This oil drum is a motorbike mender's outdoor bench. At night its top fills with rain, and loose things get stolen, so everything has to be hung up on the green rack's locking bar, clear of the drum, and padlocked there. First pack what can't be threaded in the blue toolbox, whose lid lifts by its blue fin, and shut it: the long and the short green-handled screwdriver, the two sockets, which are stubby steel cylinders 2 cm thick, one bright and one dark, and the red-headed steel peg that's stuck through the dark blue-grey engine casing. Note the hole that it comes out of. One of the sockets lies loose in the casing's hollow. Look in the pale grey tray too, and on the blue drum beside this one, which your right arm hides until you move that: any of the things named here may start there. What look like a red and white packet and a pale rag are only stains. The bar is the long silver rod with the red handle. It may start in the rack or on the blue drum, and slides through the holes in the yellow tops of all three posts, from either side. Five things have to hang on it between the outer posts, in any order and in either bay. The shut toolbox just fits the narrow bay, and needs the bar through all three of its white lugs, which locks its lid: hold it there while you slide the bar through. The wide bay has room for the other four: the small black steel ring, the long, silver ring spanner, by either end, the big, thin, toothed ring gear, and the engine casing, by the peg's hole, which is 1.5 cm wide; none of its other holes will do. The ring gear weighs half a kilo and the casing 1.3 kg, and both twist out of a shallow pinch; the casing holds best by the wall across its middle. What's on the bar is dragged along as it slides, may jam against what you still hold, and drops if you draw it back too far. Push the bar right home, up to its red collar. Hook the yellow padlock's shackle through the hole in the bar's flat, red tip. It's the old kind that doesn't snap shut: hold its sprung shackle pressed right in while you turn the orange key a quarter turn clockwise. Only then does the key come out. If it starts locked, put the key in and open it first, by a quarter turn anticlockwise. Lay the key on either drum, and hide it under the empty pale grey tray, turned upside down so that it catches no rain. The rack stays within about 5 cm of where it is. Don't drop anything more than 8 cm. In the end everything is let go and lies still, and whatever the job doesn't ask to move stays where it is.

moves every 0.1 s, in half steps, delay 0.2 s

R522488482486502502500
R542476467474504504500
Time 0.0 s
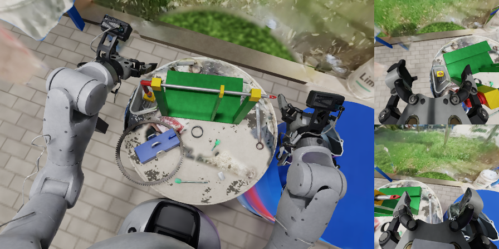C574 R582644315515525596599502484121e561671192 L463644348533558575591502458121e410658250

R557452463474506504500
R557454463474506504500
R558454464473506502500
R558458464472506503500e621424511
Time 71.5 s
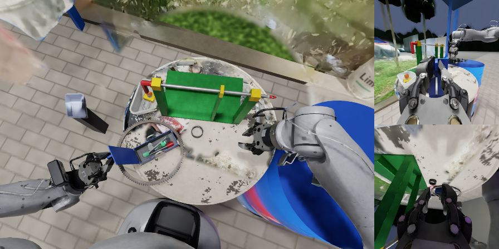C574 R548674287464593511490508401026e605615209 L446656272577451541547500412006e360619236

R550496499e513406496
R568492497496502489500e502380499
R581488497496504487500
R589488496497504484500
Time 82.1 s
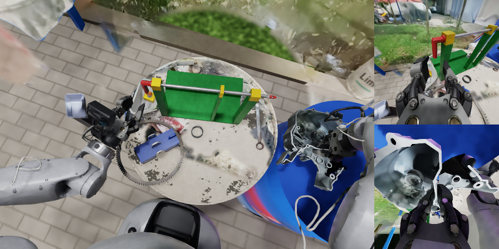C574 R603670278492600495485494401006e557566237 L464649313550503587587499450032e361615242

R504492507 L504488513506498494500
R504492507 L504490513506498494500e506524498
R502490508 L503492510e503518495
R504490507 L501496504
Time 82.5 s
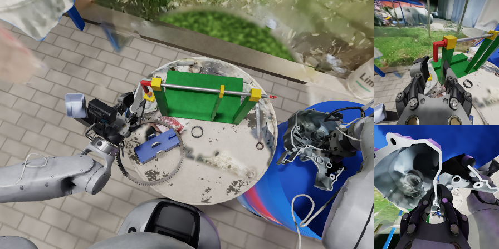C574 R603670278492600495485494401006e556566238 L465648316549497587587498451032e363618243

R504490507 L502494499
R504490507 L500492500
R504490507 L500492500
R504490507 L500492500
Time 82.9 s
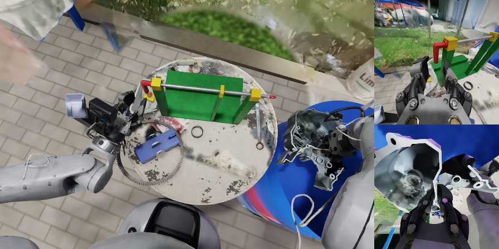C574 R603670278492600495485494401006e556566238 L465648316549497587587498451032e363620243

R502490508 L500492500
R502492506 L500494500
R501496504 L500494500
L500494500
L500494500
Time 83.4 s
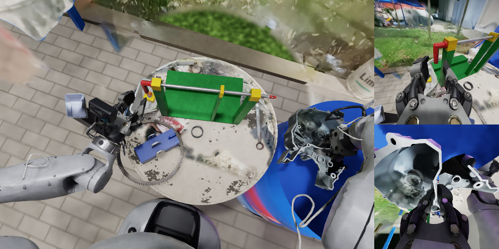C574 R604669279493600496485495401006e555566238 L465648316549497587587498451032e363620242

L500494500
L500496500
L500496500
L500496500
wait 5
R472508492500504500496 L500498500500500500492
R444514484500508500496 L500500500500500500492
R434516479499506503496 L501500502500500500495
R434516479500506500496e472472484
R434516479500508500496e476466478
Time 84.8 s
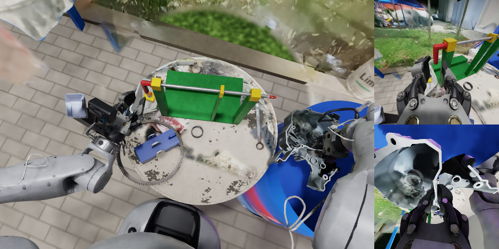C574 R596671277492600497481496402006e550563237 L465647316549497587587498451025e363620242

R433514482501508502496
R432516480501506502496
R433518475500506500496e485474480
R438518478e500472475
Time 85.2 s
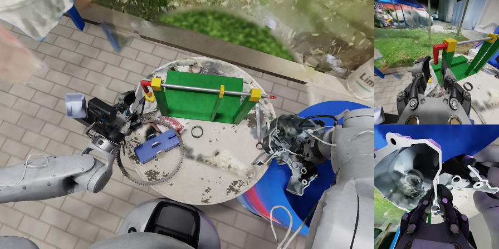C574 R583673273492600499475497403006e545558234 L465647317549496587587498451025e363620242

R433514482
R429514483501496502496
R424510487502496506496
R414508494504490511496e630506447
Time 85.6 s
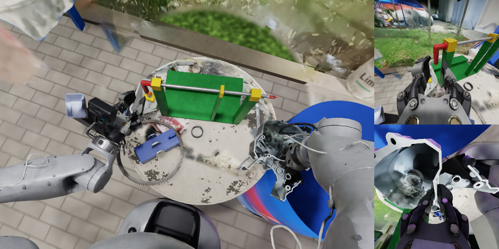C574 R573677268497600497474496403006e552554227 L465647317549497587587498451025e363620243

R408508496504482511496e545508483
R421508490502478506496
R431512487501472502496
R427512488500466500496
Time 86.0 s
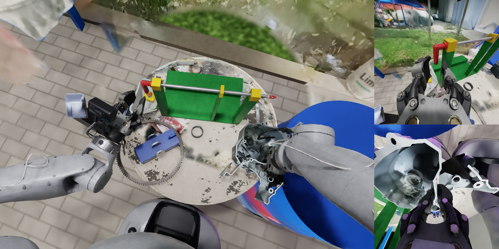C574 R558678267492600499484498401006e568552220 L465647317549497587587498451025e363620243

R421510490501462502496 L503500501499490503500e510528497
R427508490499460503496e501514515 L506500504499480503500e520548504
R432508491498462501496e503516516 L511498501497478499500
R432508491499462503496 L511498501498480501500
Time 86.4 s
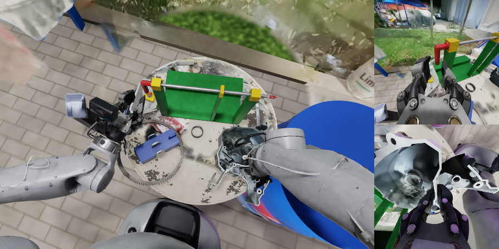C574 R546680266494600498510498400006e565553223 L465647318542498591591499458025e365626241

R432512491501462502496 L509496503500480500500
R433516488499462503496 L496504508496474499500e567630409
R455512490499476503496 L493510504495482497500e549580438
R475524493499490503496 L497506503497488497500
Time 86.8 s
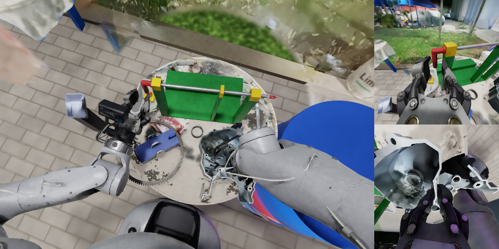C574 R534681265494600497535499406006e564556226 L468646318528498596596501472025e373643234

R489536497 L501504508498490501500
R487540494498496501496 L507498508500492500500
R489532493 L502498506500494500500e530528482
R492524494e511522513 L501500510e525524479
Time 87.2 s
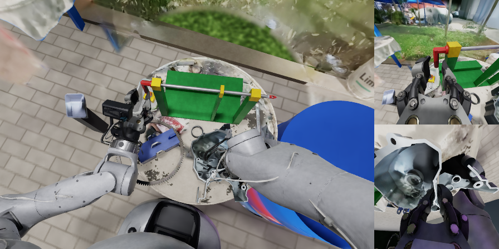C574 R531687265494600496539499408006e562559230 L468647320521499598598500479025e380653228

R492520496e514520510 L500504513
R491518497 L501502515
R489512497 L501500508e524520477
R491510497 L501498508e529526467
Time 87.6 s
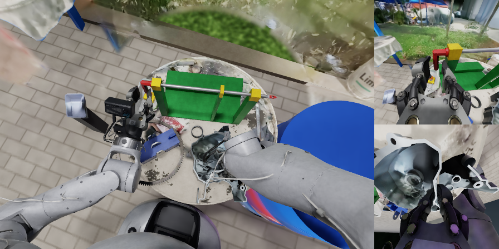C574 R531691265495600496540498408006e563562232 L469647322520499598598500480025e385657225

R492512496 L495506512
R492516496 L499504515
R494512496 L501500510e527518479
R494510494 L501498504e524518477
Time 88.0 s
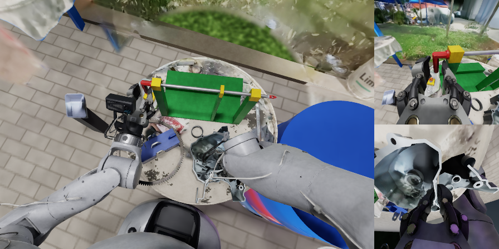C574 R531692265494600496539499408006e563563233 L469647324520500598598500480025e389660222

R493510492 L494504500
R493510492
R493510492
R493510492
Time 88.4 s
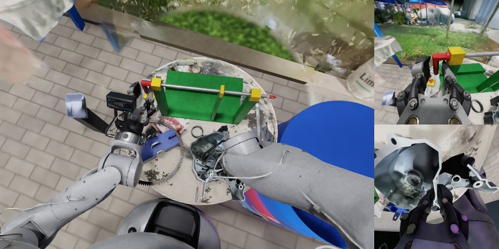C574 R531692266494600496539499408006e563564233 L469647325520499598598500480025e391662220

R493510492
R493510492
R493510492
R497502497499496503524 L500500500500498500475
R500496500499496503524 L500500500500498500475
R501496496498500501517 L502500499500500500487e515510482
R498502492 L502500499500500500487e515510482
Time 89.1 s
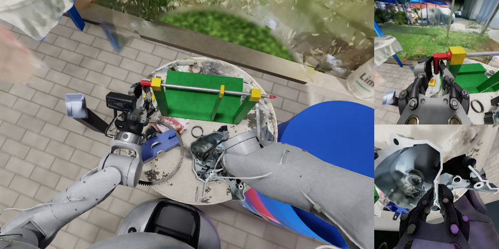C574 R531691267494600497541500409025e563563233 L469647325519499598598500481014e391662219

R492476490497498503500 L488502502499500498487
R491446490497498505500 L476500504
R488430495500500506500 L466500505
R491458492 L478500503e505504471
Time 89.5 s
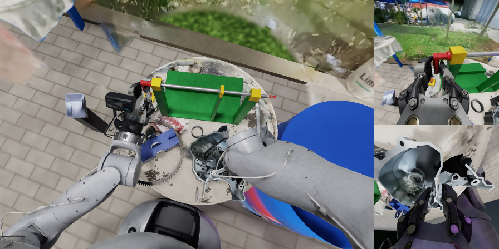C574 R531685267493600496540500408027e565561230 L467647325520499598598500480014e392663216

R478470497500498519500 L463500503e499500465
R461468496497498535500 L443500506
R459470503498502539500 L427500509
R461478504499502536500 L423500510
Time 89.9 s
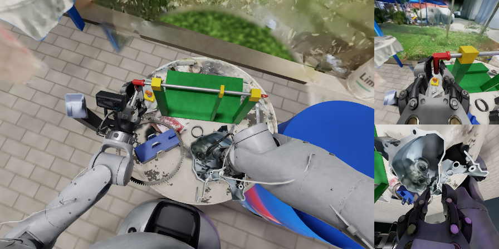C574 R527676267480598496540505409027e569557225 L460647326520499598598499480014e389661211

R472490499498500526500 L444500508
R472490499498500526500 L443500506
R464484499500500532500 L433500507
R472490499500500525500 L444500508
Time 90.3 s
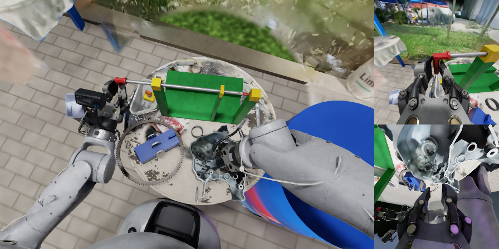C574 R521671270459591497538514408027e579561222 L448647327521499598598499479014e382657206

R472490499498500526500 L444500508
R464484499498500532500 L434498509
R472490499497500524500 L442500508
R472490499497500524500 L443500506
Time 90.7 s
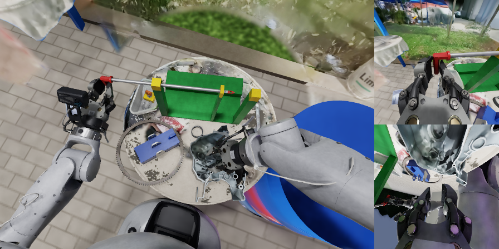C574 R515667271442581498533522408027e585566220 L436647329520500598598499480014e378653202

R464484499498500532500 L435500506
R472492499497500524500 L446498507
R472492499497500524500 L446498507e498492482
R465484501500500532500 L435498508e498492480
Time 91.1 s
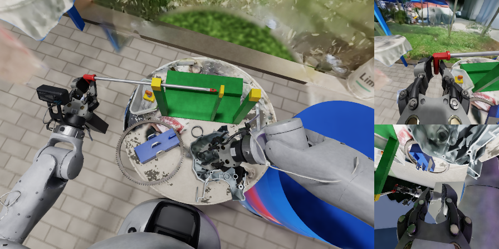C574 R510664273429570498529527408027e589571221 L425647330520499598598499480014e375649197

R474490498499500523500 L442500508
R472490497497500524500 L441500506
R465482501498500532500e519552506 L433500507
R474492498497500524500e516546505 L444498508
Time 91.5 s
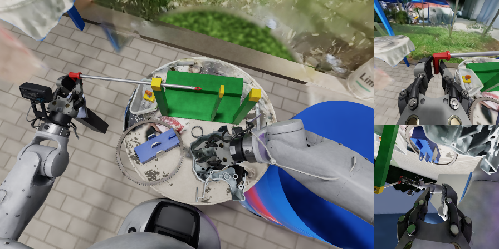C574 R505659274417555499523533408027e592577221 L414647331520499598598499480014e374647195

R472490499498500526500 L446498507
R465482501500500532500 L435500508
R474492498497500524500 L446498507
R472492497497500524500 L444498508
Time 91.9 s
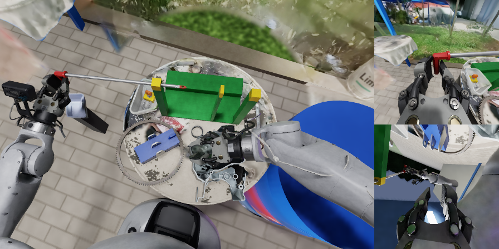C574 R499655276407537500515537408027e593585223 L402647333520499598598499480014e372645193

R465484501498500532500 L435498508
R472490497497498524500 L444498508e500500500
R470490497498498526500 L473500502e504506499
R461478502499500536500 L494500500
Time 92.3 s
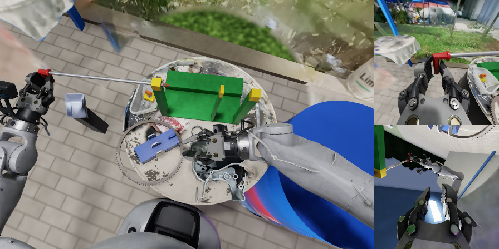C574 R495652277402521500508538408027e593592226 L391647334520499598598500480014e371643193

R460484500497500537500e491568518
R463488497497500530500e492562513
R470490497498500526500
R482496495497498516500
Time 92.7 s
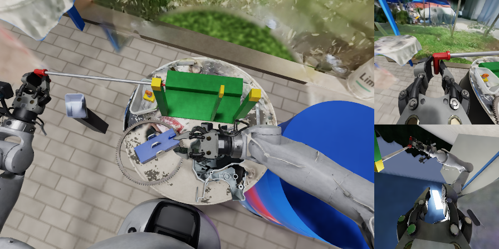C574 R488646279400497501498540409027e591600229 L390647334520499598598500480014e372644193

R484498495497498511500
R482494497498500513500
R482494495498498513500
R484496495498498513500
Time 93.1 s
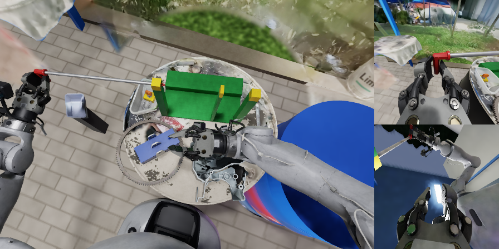C574 R486644280401487501494540409027e589606231 L390647334520499598598500480014e372644193

R482496495498500513500
R482496495498500513500
R487498494497498509500
R492502494
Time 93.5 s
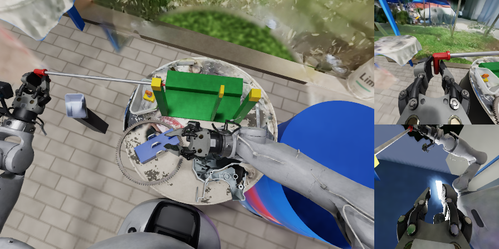C574 R483643281402479501490539409027e588609232 L390647334520499598598500480014e372644193

R494502494
R493502492
R495502491
R495502491
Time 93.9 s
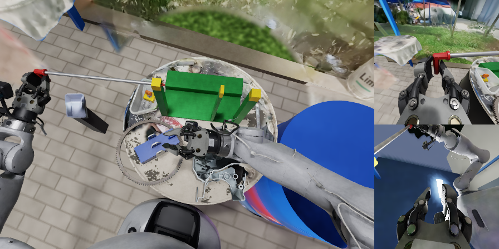C574 R483643281403478501490539408027e587610233 L390647334519499598598500481014e372644193

R495502491
R495502491
R496502493
R497502497
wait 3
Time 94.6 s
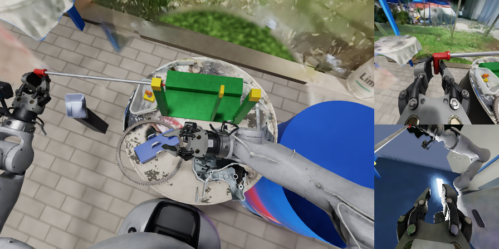C574 R482643280403477501490538408027e587611233 L390647334519499598598500481014e371644193

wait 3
L470500504
L439500507
L448498508
L454496500497502499490
L447492492496506495490
L462482472489512487490
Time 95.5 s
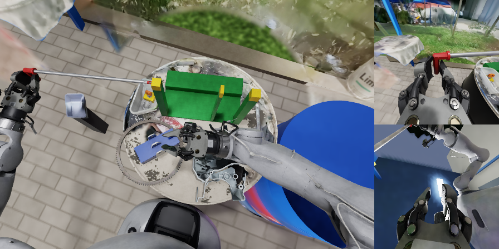C574 R482643280403477501490538408027e587611233 L381647335521500598598498479014e370642193

L498478454483518480490
L514472447483520480490
L518476446483522480490
L525484448482522478490e498478473
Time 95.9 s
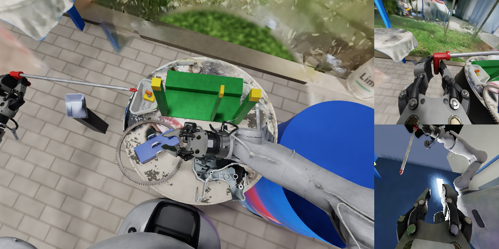C574 R482643280403477501490538408027e587611233 L378642327533505594593483468014e368637189

L532488450481522479490e497478478
L547498455484522482490
L557508463484522484490
L548512474488516489490
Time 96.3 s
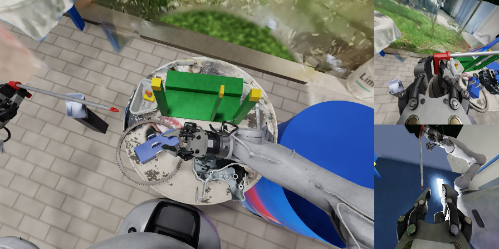C574 R482643280403477501490538408027e587611233 L385639317549510587583464457014e367632185

L550516480489514491490
L562522478488518489490
L570524475488520489490
L570524475487518487490e499504504
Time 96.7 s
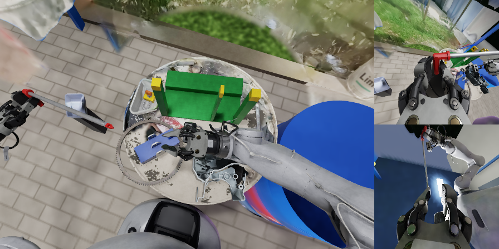C574 R482643280403477501490538408027e587611233 L396642312560512579574453452014e366630184

L572524475486520488490e500508506
L570522477487520487490
L570520477487518487490
L572522475487518487490
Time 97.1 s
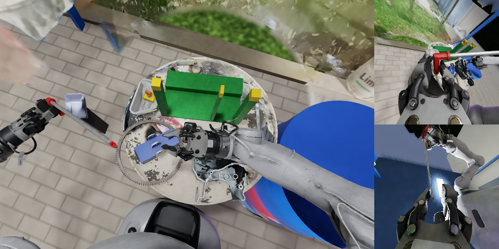C574 R482643280403477501490538408027e587611233 L409647307571513569563442447014e365630185

L572522475487520487490
L572522475487520487490
L570522475487520487490
L570522475487520487490e499514523
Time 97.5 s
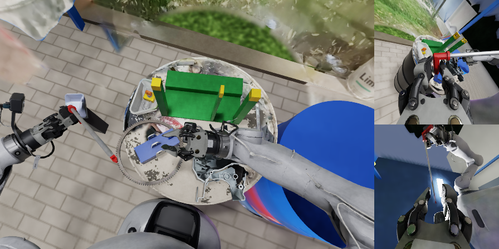C574 R482643280403477501490538408027e587611233 L423651302580512559550432446014e364630188

L570522475488518489490e502518525
L568520478487518487490
L570520475487520487490
L568522476487520487490
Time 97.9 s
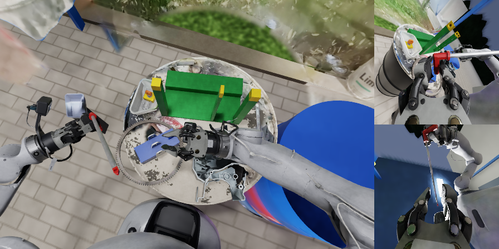C574 R482643280403477501490538408027e587611233 L437655298588509547536424447014e364632193

L569522473487518487490
L567522474488518489490e510528530
L567522474487518487490e515534533
L568520478487518485490
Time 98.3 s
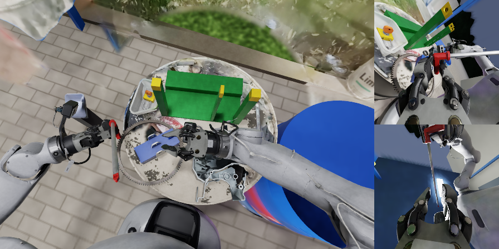C574 R482643280403477501490538408027e587611233 L451660292594505534522417450014e364635201

L562520478488518489490
L539512485494512494490
L532508490496508493490
L534510487494508494490
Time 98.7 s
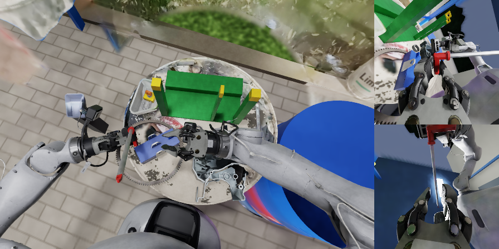C574 R482643280403477501490538408027e587611233 L462663289597500524511412454014e366641206

L534510487494510494490
L526508489494508496490
L521506493496506495490
L517504493497504497490
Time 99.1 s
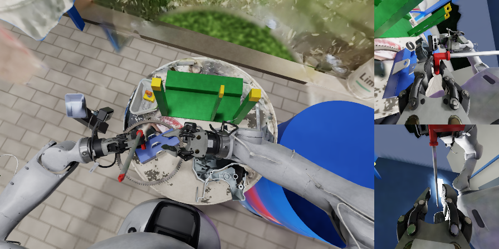C574 R482643280403477501490538408027e587611233 L468665287598496518505410457014e369644209

L515504493497504497490
L515504493
L513506494497504497490
L513506494497504497490
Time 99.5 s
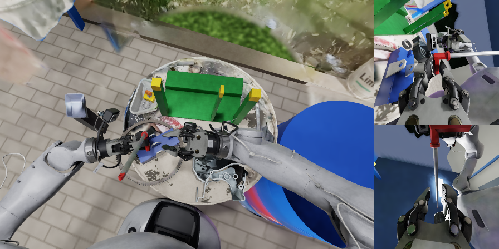C574 R482643280403477501490538408027e587611233 L471666285599494516501409459014e370646211

L510504497e510512499
L505500496
hold
hold
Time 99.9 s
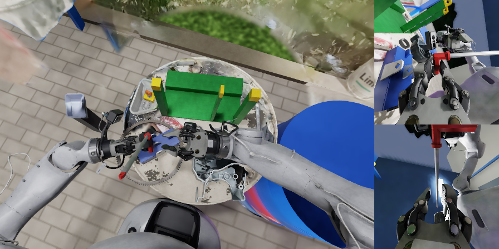C574 R482643280403477501490538408027e587611233 L472667285599493515499408460014e372648211

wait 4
R482496497
R465494497500504500500
R473492496
R477494495
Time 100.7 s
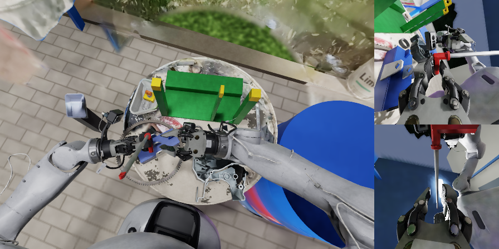C574 R479642280403477502489538408027e586611233 L472666285599493515499408460014e372648211

R475494502
R474492498
R485494499
R487496500
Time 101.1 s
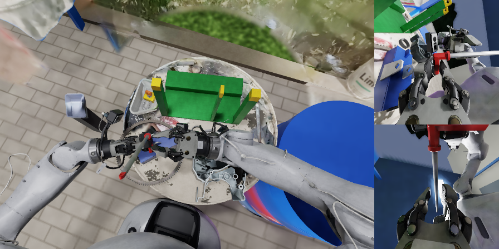C574 R474641279403477502489538408027e584611235 L472667285599493515499408460014e372648211

R486496502
R485496501
R486496502
R486496502
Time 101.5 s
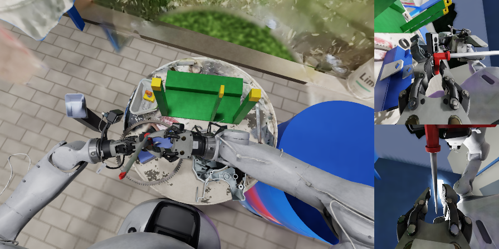C574 R472641279403477502489538408027e583611236 L472667285599493515499408460014e372648211

R486496502e499510498
R492498502e503510497
hold
R503500503
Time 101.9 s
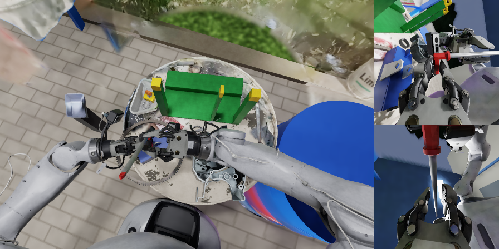C574 R469640279403477502489538408027e582612236 L472667285599493515499408460014e372648211

R503500503
hold
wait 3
R500500500499500498473
R500500500499500498473
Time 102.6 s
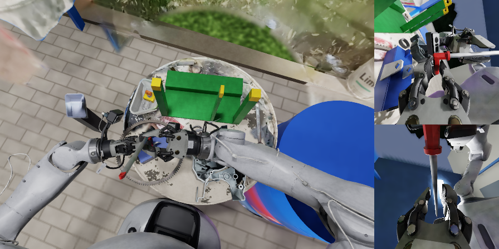C574 R469640279403477502489538408027e582613236 L472667285599493515499408460014e372648211

R500498500500500500485
R499498498500500500492
R499498498500500500492
R499498498500500500492
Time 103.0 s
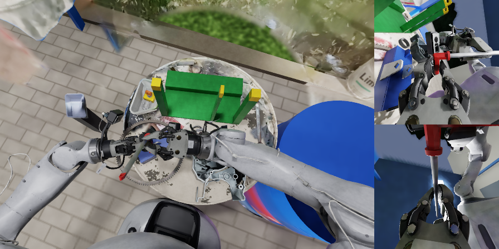C574 R469640280403478503489537408010e582612236 L473666284599493514499408460014e372648211

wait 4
L499500503500500500540
L499500503500500500540
L500502500501500502540
L500500500501502502523
L499500498500502500510
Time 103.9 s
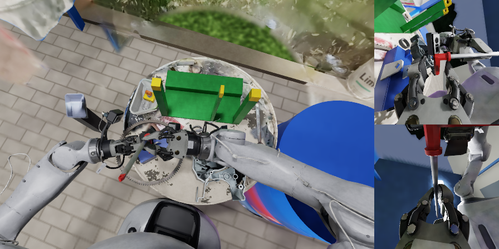C574 R469640279403478503489537408010e583612236 L472667285599493515500408460054e372648211

hold
hold
hold
hold
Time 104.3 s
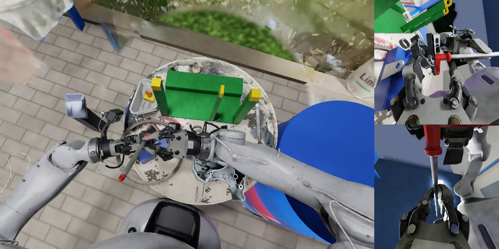C574 R469640279403478503489538408010e583612236 L472667285599493514499408460064e371647211

L473502494
L443504491
L439510494
R531502505504508494492 L469510495503502510500
R560502510509516489492 L491506497506504517500e492490496
R576500515508520487492 L499502498506506519500e494492500
